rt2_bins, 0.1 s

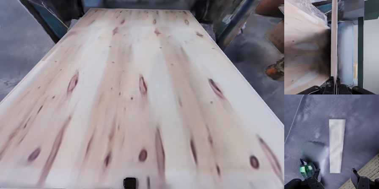R 539 -512 84, 41 24 -88, -50 87 0, 62. L 379 8 562, 93 0 -38, 38 0 93, 6. Camera 466 -11 866, 34 -1 -94, 1 -100 1

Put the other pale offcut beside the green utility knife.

0 128 124 136 128 128 128 0 128 128 128 128 128 128 255
